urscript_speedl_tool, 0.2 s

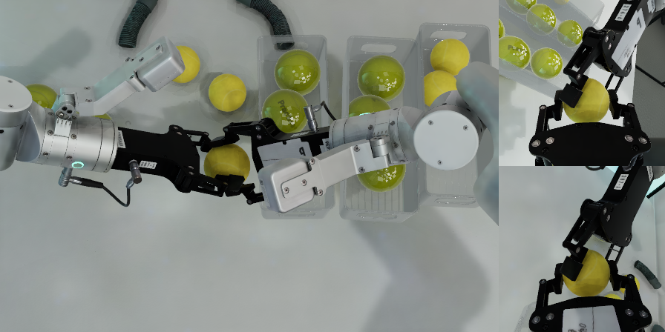R -27 700 209, -86 51 0, -29 -49 82, 54. L -38 699 210, 86 51 1, 30 -48 -82, 54. Camera 867, -1 96 28, 100 1 0

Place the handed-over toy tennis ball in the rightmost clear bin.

speedl(in_tool([-0.001, -0.001, 0.002, 0.00, 0.00, 0.00]), a=5) # right
rq_move(115) # right
speedl(in_tool([0.003, 0.008, -0.004, 0.00, -0.01, -0.01]), a=5) # left
rq_move(2) # left
